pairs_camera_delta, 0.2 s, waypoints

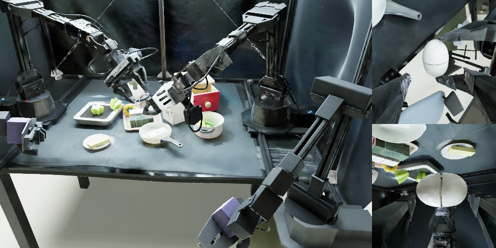R -104 -51 905, -59 41 70, -54 44 -72, 57. L -143 -89 913, 62 77 11, 65 -44 -62, 59. Camera 598, 0 -86 -51

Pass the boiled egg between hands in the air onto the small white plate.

R: position x=-1 y=-3 z=-2 rotation rx=-0.3 ry=-0.3 rz=+0.5 grip=-4 | L: position x=+0 y=+0 z=+0 rotation rx=-0.1 ry=+0.0 rz=+0.1 grip=+1
